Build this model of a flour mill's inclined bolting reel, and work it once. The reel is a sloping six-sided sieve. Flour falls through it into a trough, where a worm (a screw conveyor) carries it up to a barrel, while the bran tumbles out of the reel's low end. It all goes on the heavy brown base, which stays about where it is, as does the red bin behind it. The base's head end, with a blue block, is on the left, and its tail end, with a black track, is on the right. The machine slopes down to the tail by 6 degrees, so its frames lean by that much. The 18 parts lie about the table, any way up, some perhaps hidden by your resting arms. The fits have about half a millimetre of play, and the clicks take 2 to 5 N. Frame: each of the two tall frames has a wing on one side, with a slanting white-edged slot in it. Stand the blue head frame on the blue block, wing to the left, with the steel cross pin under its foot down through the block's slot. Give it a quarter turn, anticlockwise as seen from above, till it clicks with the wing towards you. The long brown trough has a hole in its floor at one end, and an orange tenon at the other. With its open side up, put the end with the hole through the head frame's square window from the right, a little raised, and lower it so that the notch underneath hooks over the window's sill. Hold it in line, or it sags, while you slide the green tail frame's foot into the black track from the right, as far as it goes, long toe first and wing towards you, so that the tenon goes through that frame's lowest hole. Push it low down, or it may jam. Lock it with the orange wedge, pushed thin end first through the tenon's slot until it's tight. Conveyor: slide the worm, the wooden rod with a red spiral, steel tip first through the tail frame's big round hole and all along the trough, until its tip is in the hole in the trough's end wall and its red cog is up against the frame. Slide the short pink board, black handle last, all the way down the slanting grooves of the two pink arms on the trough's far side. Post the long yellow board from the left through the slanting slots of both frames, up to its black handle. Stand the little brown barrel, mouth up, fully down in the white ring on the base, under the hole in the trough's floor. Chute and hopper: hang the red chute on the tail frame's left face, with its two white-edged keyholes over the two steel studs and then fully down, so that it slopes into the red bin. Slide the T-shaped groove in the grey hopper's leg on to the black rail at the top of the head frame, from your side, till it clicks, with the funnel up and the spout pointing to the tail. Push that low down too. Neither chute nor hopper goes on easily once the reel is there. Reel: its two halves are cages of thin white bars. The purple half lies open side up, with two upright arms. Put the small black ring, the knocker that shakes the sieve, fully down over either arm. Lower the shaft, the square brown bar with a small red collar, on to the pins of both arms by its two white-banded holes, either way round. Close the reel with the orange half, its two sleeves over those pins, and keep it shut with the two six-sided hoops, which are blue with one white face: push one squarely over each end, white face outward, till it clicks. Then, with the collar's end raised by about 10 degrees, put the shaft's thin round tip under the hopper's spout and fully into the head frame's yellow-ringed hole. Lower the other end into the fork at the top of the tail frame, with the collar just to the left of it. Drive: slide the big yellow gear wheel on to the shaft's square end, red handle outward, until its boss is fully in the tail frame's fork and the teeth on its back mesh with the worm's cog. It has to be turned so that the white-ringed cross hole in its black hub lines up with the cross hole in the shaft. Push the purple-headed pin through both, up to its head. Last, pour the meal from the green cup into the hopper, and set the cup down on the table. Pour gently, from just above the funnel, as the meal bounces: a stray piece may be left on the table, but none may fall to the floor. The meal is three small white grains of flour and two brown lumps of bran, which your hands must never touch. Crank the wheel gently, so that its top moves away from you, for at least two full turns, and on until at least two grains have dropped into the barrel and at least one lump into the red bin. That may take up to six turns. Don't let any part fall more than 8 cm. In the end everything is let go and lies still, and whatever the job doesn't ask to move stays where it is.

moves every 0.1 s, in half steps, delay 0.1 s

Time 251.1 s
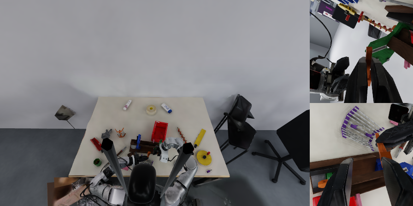C549 R501728327450585485414449501032e550690302 L490739325594524525466544583005e415720282

L527508479502514500495e503490520
L521508481502512500495
L521508481500510498495
L521504483502510498495
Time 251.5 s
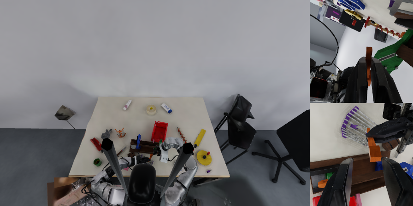C549 R501728327450585485414449501032e550690302 L493741323595524520471543586005e416720284

L519502483502512498495e503492518
L519502485502512498495e503486520
L513502487500508498495
L511500487498504498495
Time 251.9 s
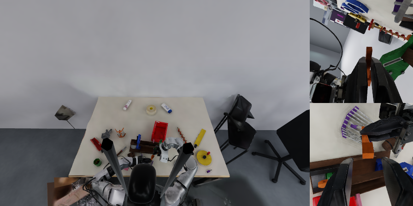C549 R501728327450585485414449501032e550690302 L495743322596524516475541588005e417719286

L507494490
L508494492
L508492492
L506492494
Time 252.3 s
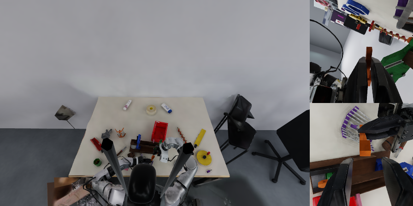C549 R501728327450585485414449501032e550690302 L496743321596525516475541588005e417719286

L506492494
L504496496
hold
hold
